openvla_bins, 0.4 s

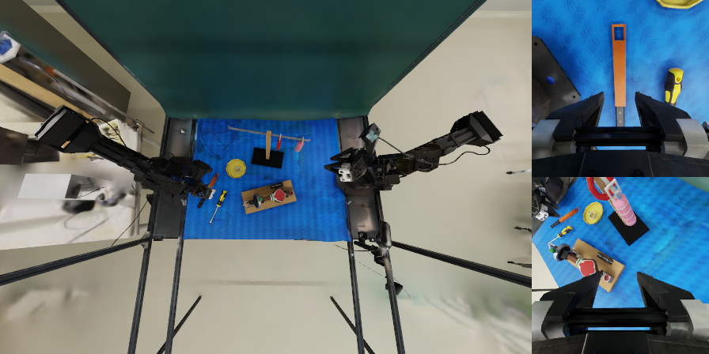R 240 -53 555, -68 -10 73, 63 -60 50, 49. L -304 53 747, 6 7 100, 90 43 -8, 37. Camera 802, 0 -20 -98

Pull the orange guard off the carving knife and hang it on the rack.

128 128 128 128 128 128 203 130 129 145 130 126 127 134
